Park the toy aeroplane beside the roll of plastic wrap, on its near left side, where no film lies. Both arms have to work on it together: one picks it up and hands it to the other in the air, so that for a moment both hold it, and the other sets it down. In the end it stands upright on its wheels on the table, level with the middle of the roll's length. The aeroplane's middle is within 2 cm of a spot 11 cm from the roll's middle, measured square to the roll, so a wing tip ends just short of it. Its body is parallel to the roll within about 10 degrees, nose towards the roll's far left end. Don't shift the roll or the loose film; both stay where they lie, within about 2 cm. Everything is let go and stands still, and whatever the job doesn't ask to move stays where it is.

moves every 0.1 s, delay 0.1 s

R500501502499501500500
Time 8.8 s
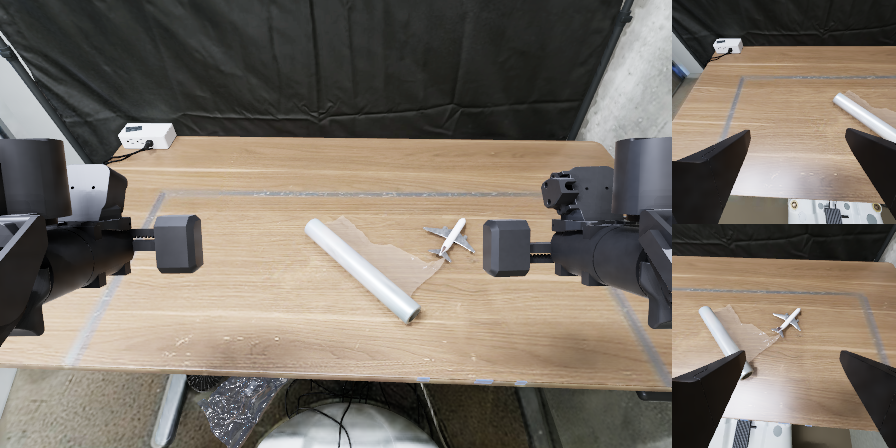C547 R564591328499567574600499502087 L437588328498562578600502501086

R500505509498503502500
R500509519496506503500
R499515529494509504500
R498520536492511505500
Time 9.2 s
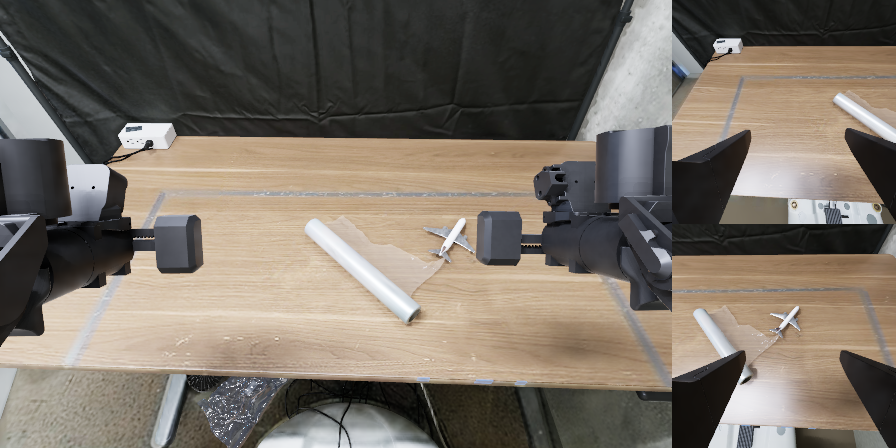C547 R564594335503571570600502494087 L437588328498562578600502501086

R498526541491513505500
R496534545491515505500
R494540546492517504500
R492546545492517504500
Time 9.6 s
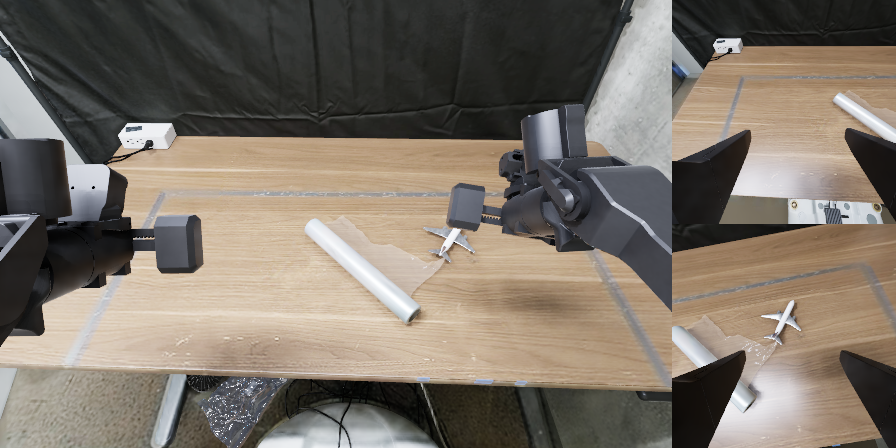C547 R563606350510579561597506477087 L437588328498562578600502501086

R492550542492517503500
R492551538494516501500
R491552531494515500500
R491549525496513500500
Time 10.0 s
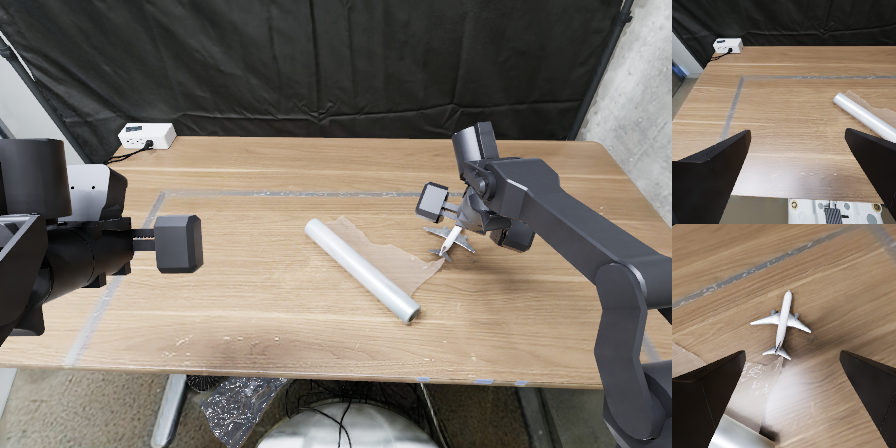C547 R559629367522585548588504452087 L437588328498562578600502501086

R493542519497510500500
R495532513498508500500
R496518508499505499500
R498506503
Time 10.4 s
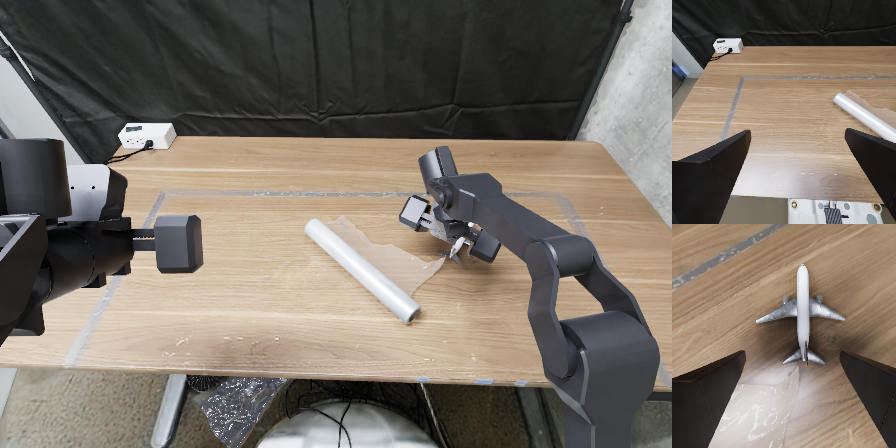C547 R557643372528586542581501442087 L437588328498562578600502501086

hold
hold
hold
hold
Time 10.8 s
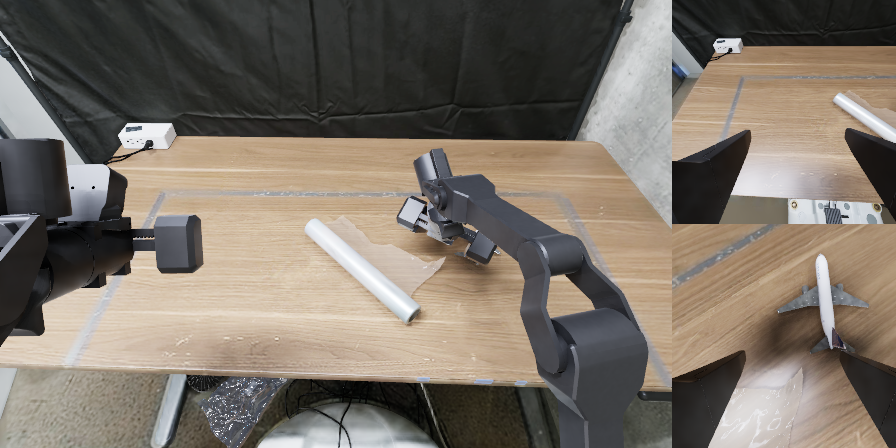C547 R557643373529586542581501441087 L437588328498562578600502501086

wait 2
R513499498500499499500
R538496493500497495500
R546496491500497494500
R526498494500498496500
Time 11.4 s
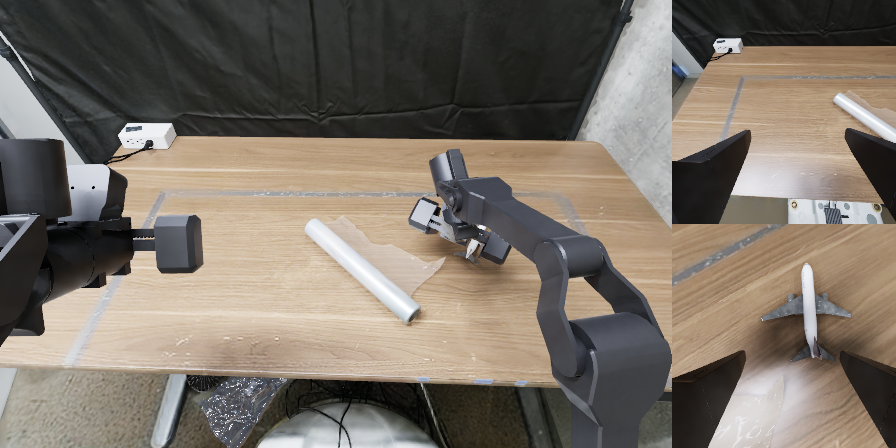C547 R566642371531585542583498444087 L437588328498562578600502501086

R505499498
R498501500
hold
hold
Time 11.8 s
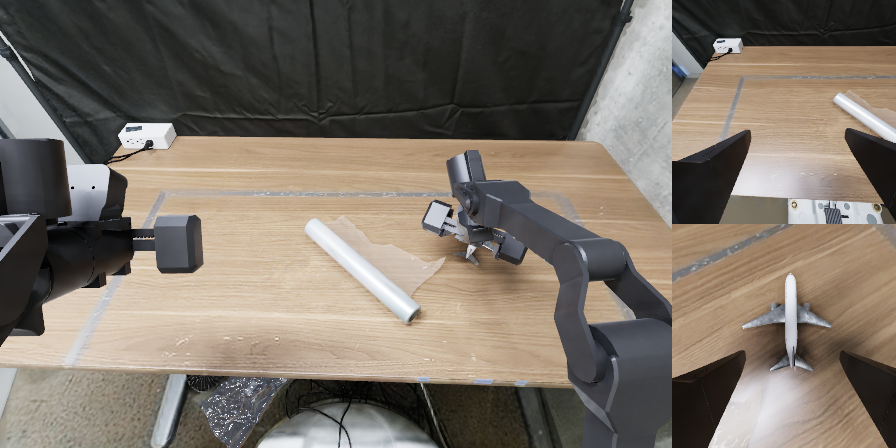C547 R569642370532585543583496445087 L437588328498562578600502501086

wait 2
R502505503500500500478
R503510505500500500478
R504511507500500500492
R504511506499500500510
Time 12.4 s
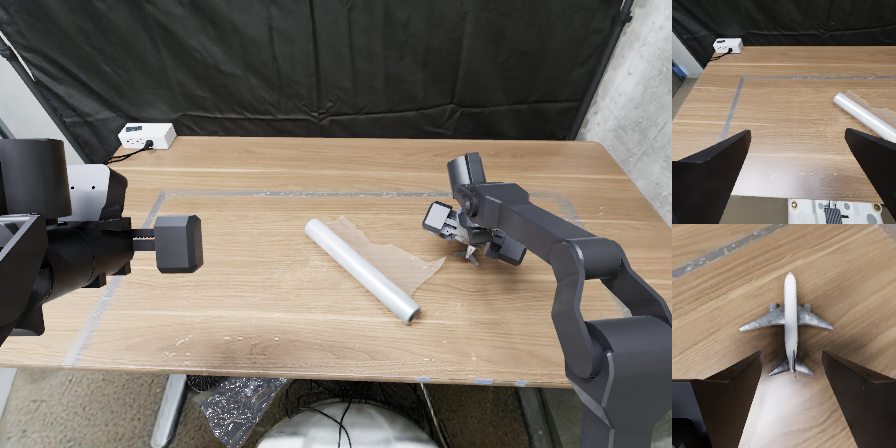C547 R571645372532584543583496444069 L437588328498562578600502501086

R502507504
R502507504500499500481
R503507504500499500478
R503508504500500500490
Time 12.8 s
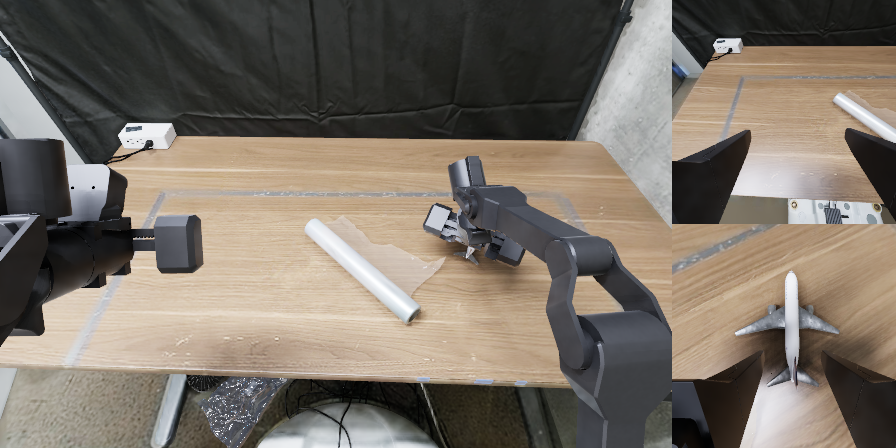C547 R572648374532585543584496445031 L437588328498562578600502501086

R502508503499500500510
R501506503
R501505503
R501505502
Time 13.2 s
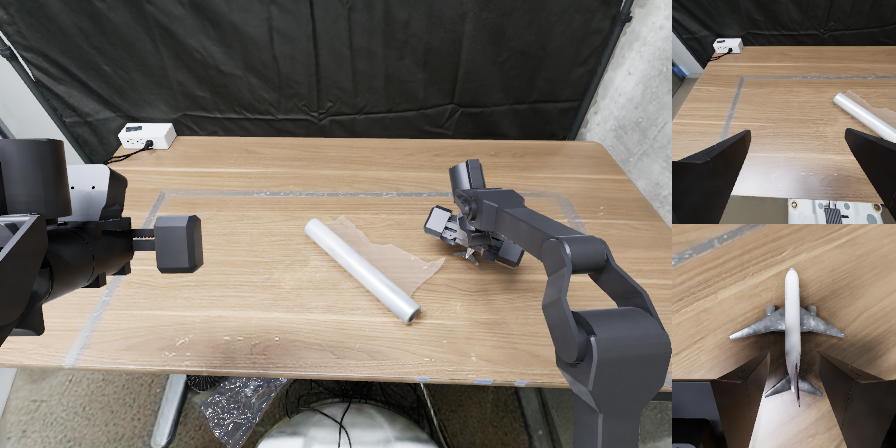C547 R572650375532585542583496445042 L437588328498562578600502501086

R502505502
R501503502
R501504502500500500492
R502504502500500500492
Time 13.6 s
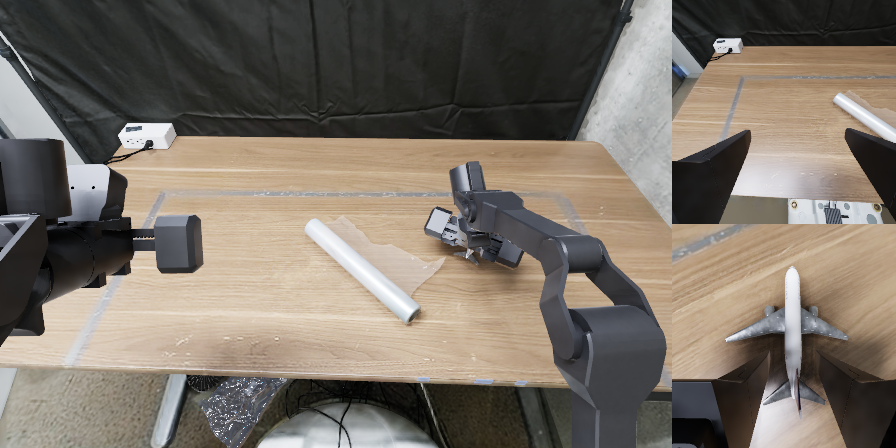C547 R573652375532585542583496445034 L437588328498562578600502501086

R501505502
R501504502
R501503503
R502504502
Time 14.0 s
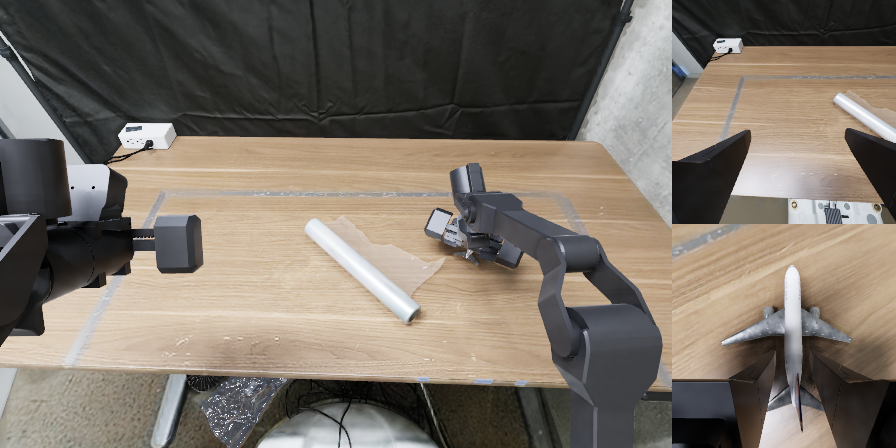C547 R574654376532585542583496445033 L437588328498562578600502501086

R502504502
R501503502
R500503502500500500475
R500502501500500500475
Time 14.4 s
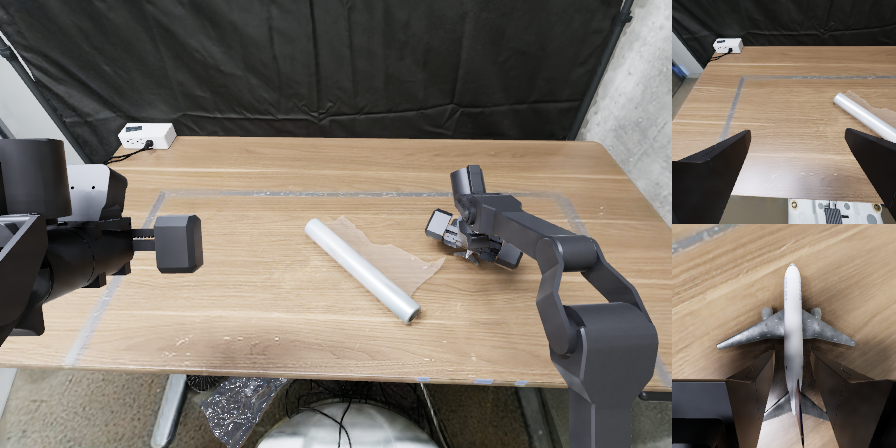C547 R574655377532585542583496445020 L437588328498562578600502501086

R500501501500500501488
R501500500500500500495
R500500500500500500495
R499500499500500500495
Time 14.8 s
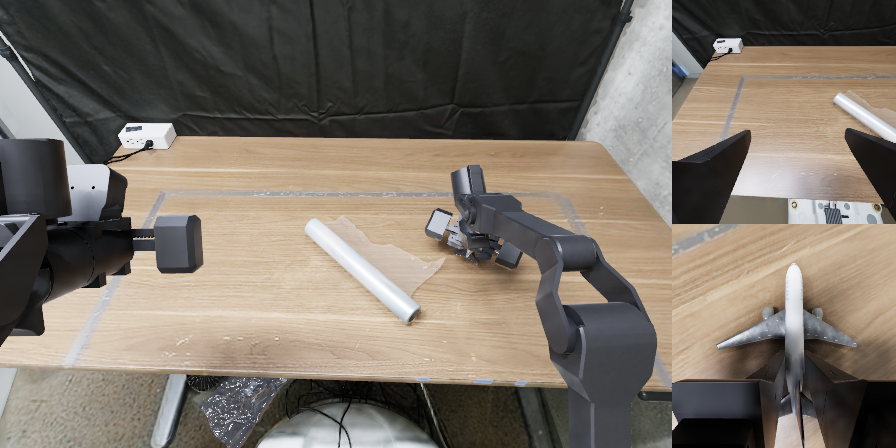C547 R574655377532585543583497445014 L437588328498562578600502501086

R500501499
R502492502
R504483506
R499468503
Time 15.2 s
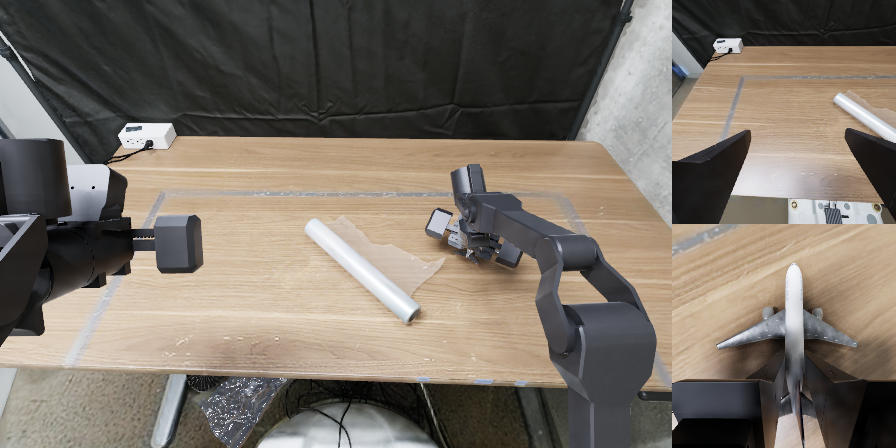C547 R575653378532585542583496445014 L437588328498562578600502501086

R492460498
R483462493
R478466491
R487482493
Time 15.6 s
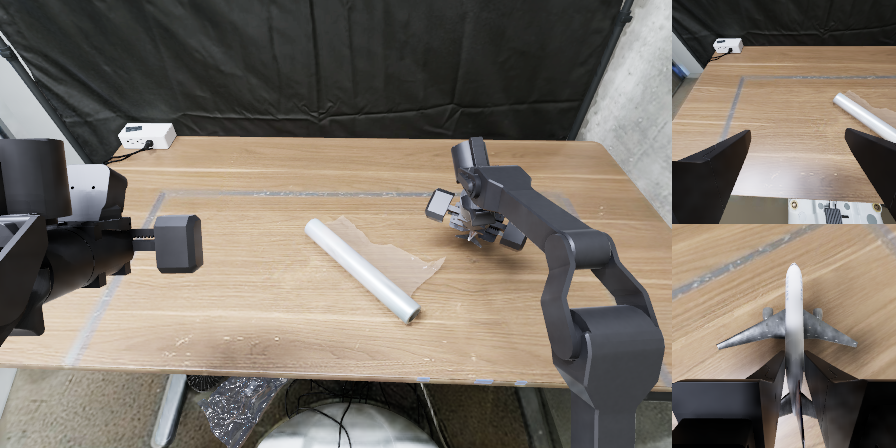C547 R570638376532585542583496445014 L437588328498562578600502501086

R496493498
hold
hold
hold
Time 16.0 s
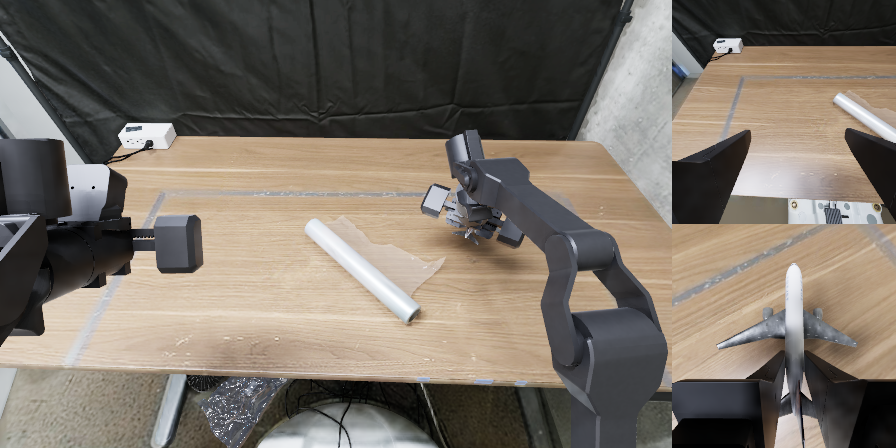C547 R569636376532585542583496445014 L437588328498562578600502501086

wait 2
R488499500501497500490
R458499498502487500490
R418499491503474500490
R386498478505463500490
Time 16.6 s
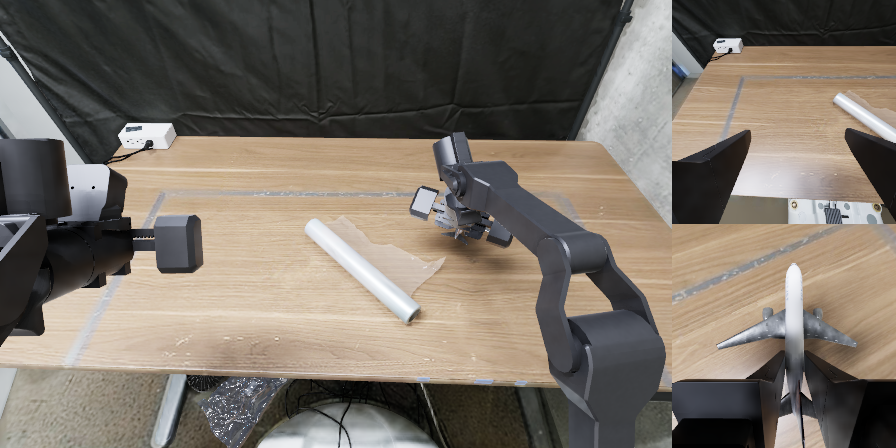C547 R553636375525584549591497459014 L437588328498562578600502501086

R370497460507456500490
R368497442508453500490
R380497429508454500490
R399497425508459501490
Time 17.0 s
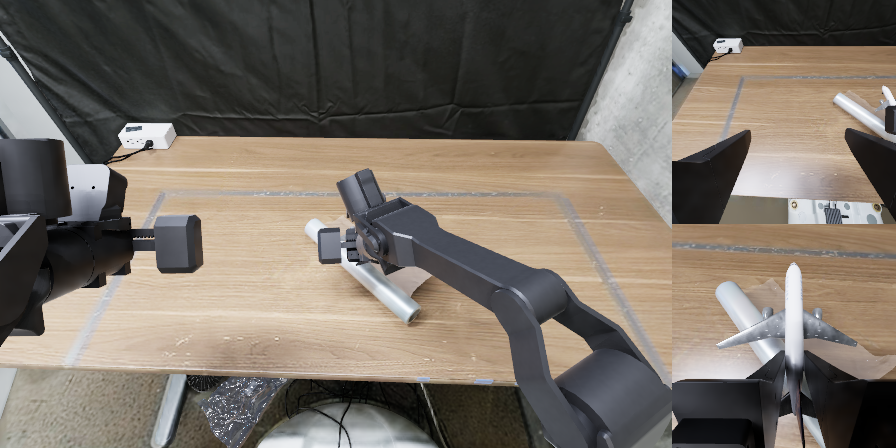C547 R502634354487578561598499521014 L437588328498562578600502501086

R428498434507467501490
R459499457505480501490
R485500483502492500490
R498500497
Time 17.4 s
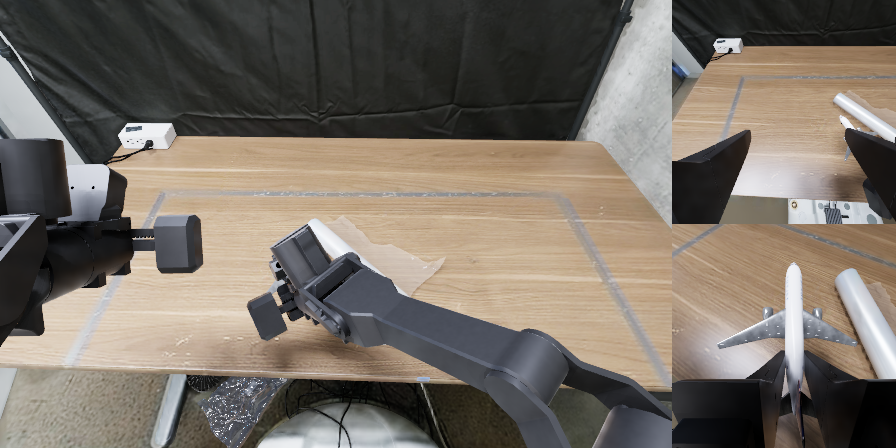C547 R482634336467573559586498551014 L437588328498562578600502501086

hold
hold
hold
L501501502499500499500
L505503506496499496500
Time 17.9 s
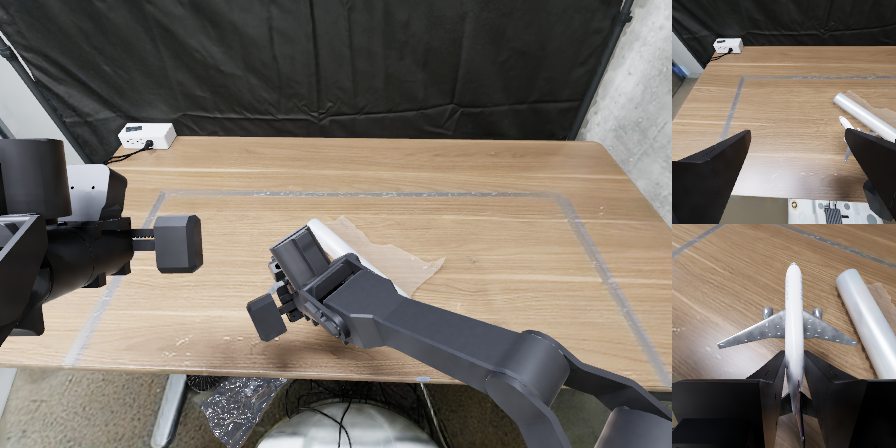C547 R482634336467574559586497551014 L437588328498563578600502501086

L512506513492498493500
L518510519489496490500
L522514523486494488500
L527519525483493488500
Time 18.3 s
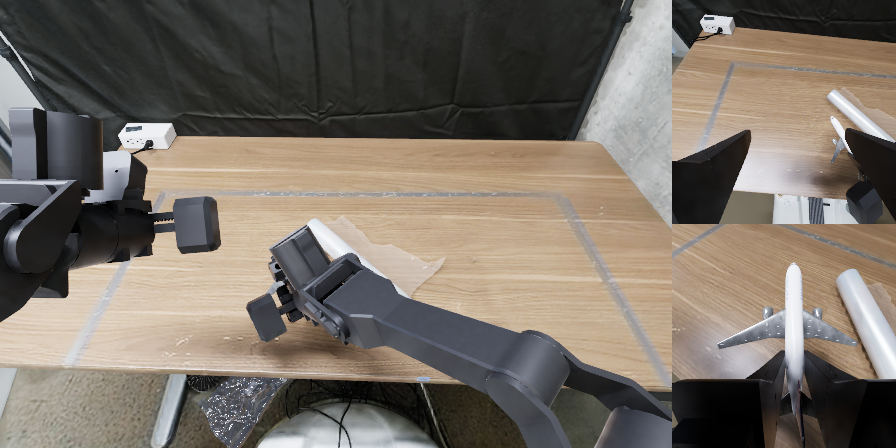C547 R482634336467574559586497551014 L443591334501571570599492506086

L531524525481491488500
L535529524479490489500
L536532521479489491500
L536534517480489493500
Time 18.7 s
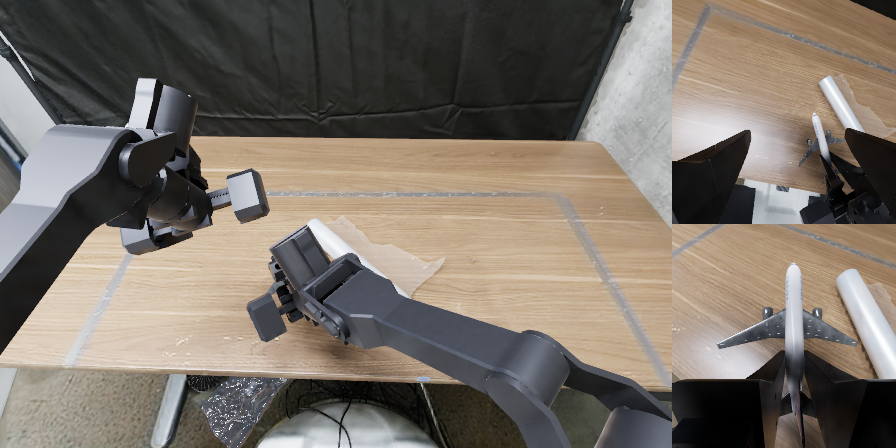C547 R482634336467574559586497551014 L458603344505589545595481526086

L535534513482489495500
L531533508483490498500
L527528505486491499500
L519522502490493500500
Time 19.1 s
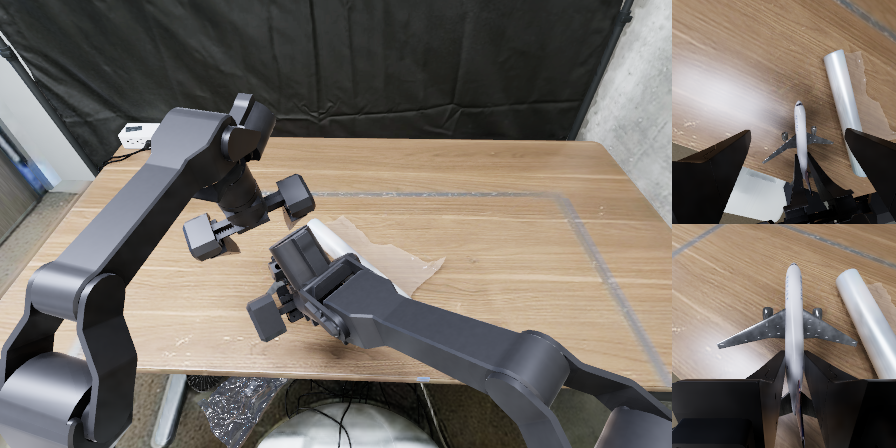C547 R482634336467574559586497551014 L471616346503597524589486543086

L511513501495496500500
L505505501
hold
hold
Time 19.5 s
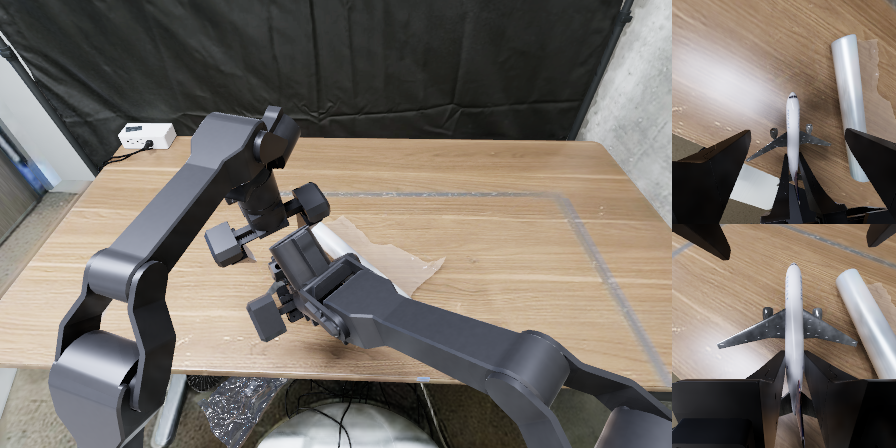C547 R482634336467574559586497551014 L473620347502598520588489547086

hold
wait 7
L499505502500499500478
L499509503500499500478
L499510503500499500490
